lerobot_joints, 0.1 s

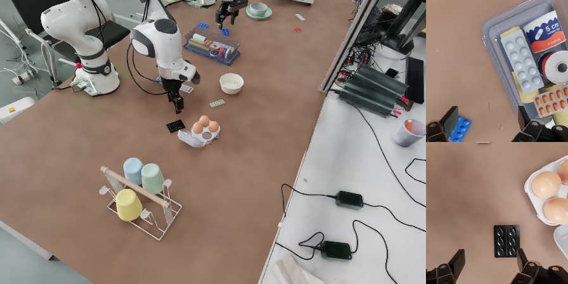R joints -17 0 13 -149 1 148 -61, 434 -554 97, 0 2 -100, 83 -55 -1, 72. L joints -23 17 -28 -124 14 136 -35, 358 106 116, 0 4 -100, -42 -91 -3, 80. Camera 884 -1138 848, -24 54 -81, 89 46 4
{"right_j1.pos": -17.0, "right_j2.pos": -0.5, "right_j3.pos": 13.2, "right_j4.pos": -149.0, "right_j5.pos": 1.5, "right_j6.pos": 148.5, "right_j7.pos": -60.9, "right_grip.pos": 82, "left_j1.pos": -22.7, "left_j2.pos": 16.5, "left_j3.pos": -28.5, "left_j4.pos": -124.1, "left_j5.pos": 14.4, "left_j6.pos": 136.2, "left_j7.pos": -35.3, "left_grip.pos": 91}

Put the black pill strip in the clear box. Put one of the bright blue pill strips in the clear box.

{"right_j1.pos": -18.3, "right_j2.pos": 7.8, "right_j3.pos": 10.8, "right_j4.pos": -147.1, "right_j5.pos": -3.4, "right_j6.pos": 154.5, "right_j7.pos": -60.5, "right_grip.pos": 83, "left_j1.pos": -17.4, "left_j2.pos": 8.0, "left_j3.pos": -31.3, "left_j4.pos": -135.5, "left_j5.pos": 7.5, "left_j6.pos": 141.9, "left_j7.pos": -19.2, "left_grip.pos": 91}
